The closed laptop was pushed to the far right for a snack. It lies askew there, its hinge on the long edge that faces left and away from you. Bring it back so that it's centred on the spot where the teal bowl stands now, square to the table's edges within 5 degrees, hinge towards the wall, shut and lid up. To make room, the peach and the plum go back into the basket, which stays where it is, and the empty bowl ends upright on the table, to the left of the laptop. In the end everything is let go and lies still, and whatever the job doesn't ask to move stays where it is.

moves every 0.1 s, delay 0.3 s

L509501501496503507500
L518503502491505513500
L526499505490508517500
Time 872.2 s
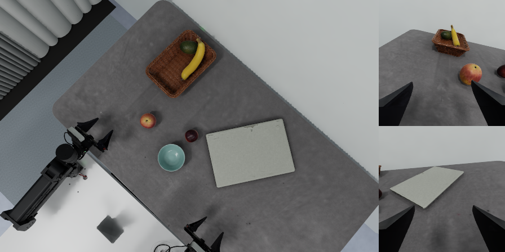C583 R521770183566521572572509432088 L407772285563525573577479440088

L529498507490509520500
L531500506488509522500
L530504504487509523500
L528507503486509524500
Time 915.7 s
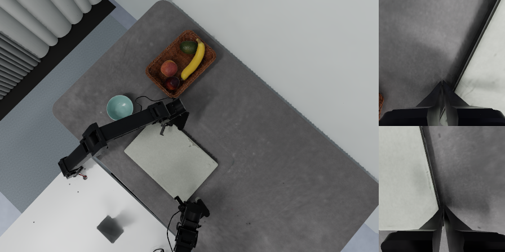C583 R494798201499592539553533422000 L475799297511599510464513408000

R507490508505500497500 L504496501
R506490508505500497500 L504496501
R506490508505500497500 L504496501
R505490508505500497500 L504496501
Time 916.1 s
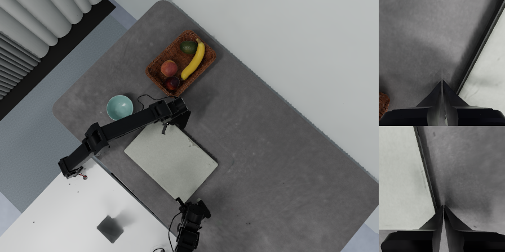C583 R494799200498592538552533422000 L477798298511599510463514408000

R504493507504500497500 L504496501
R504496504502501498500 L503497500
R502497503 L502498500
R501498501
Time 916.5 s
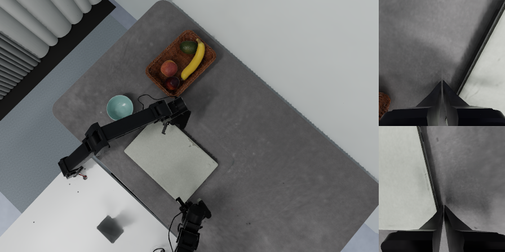C583 R495797200499591540553535422000 L477798298512599510463514408000

hold
hold
hold
hold
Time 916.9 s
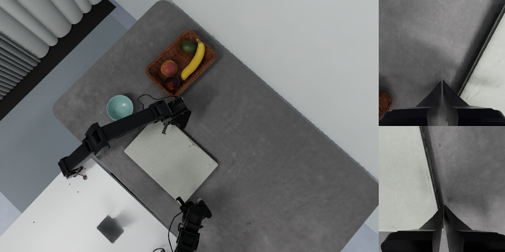C583 R496796202501591542553535423000 L478798298513599511463515408000

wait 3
R501497499 L501497501
R502493498 L502494503501500500500
R503487498 L502488503
R502484498 L500486502
R500475497 L498478501501500500500
R499467497 L497471501502500499500
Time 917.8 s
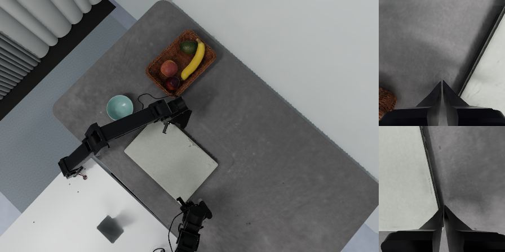C583 R497794201502591542553535423000 L479795299514598511463516408000

R499459497499499501539 L498460501502500497539
R498456496499499501539 L499451501503500496539
R498462496499499501540 L497457500503500497540
R497468496498499502540 L496466499502500497540
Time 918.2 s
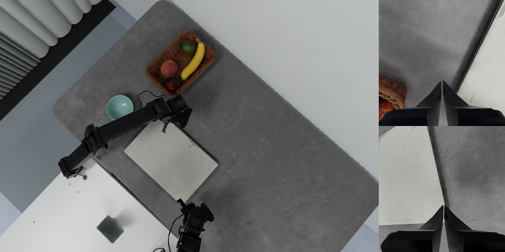C583 R498782202503590543553535423005 L480786299517598513464518409005

R497478496498499502540 L497478499502500498540
R498485497499499501529 L498484500503500497528
R498494497499500501513 L499492500502499498512
R499497499 L500496502
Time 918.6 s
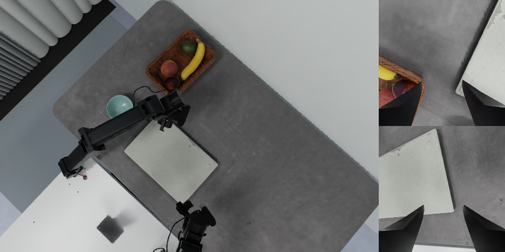C583 R498767201503590543553535423067 L480770300523596516465524409068

L500500502
hold
L500501502
L500501502
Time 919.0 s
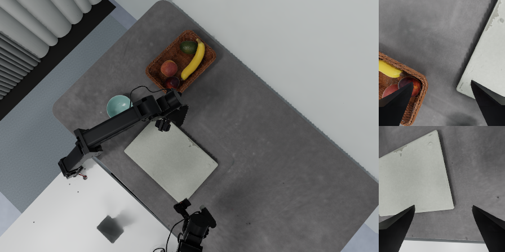C583 R497765201502591542553535423087 L480766299526595517465526410087

hold
hold
hold
hold
hold
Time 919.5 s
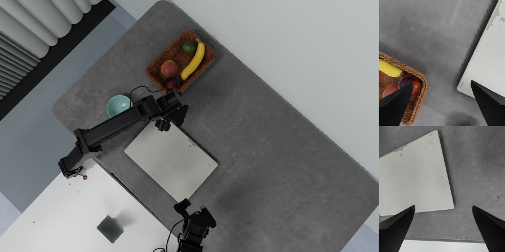C583 R497765201502591542553535423087 L479766300525595518466526410087

hold
hold
hold
hold
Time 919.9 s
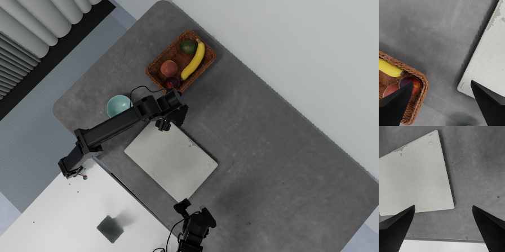C583 R497765201502591542553535423087 L479766300525595518466526410087

hold
hold
hold
hold
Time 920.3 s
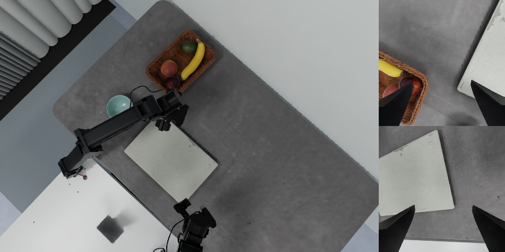C583 R497765201502591542553535423087 L480766300525595518466526410087

hold
hold
hold
hold
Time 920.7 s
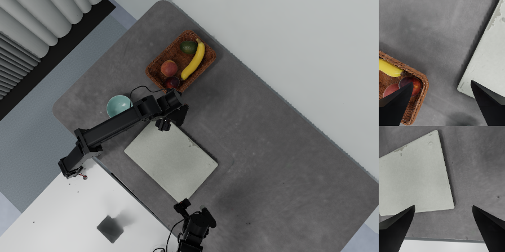C583 R497765201502591542553535423087 L480766300525595518466526410087

done
